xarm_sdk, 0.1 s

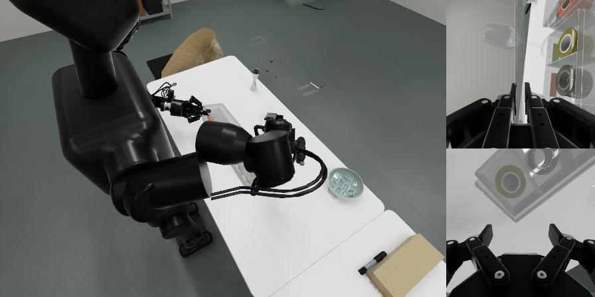R 414 -180 103, 15 6 -99, 61 78 14, 87. L 327 179 123, 85 -50 -18, -27 -11 -96, 12. Camera 49 -468 846, 28 50 -82, 88 -48 0
right.set_servo_cartesian([413.8, -180.3, 102.8, 172.0, 4.5, 141.1])
right.set_gripper_position(842)
left.set_servo_cartesian([327.2, 179.1, 123.3, -100.6, -13.4, -117.9])
left.set_gripper_position(118)

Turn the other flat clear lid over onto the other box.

right.set_servo_cartesian([416.5, -174.8, 84.5, 179.4, 7.7, 143.8])
right.set_gripper_position(850)
left.set_servo_cartesian([329.2, 199.6, 106.7, -101.7, -5.8, -116.8])
left.set_gripper_position(0)
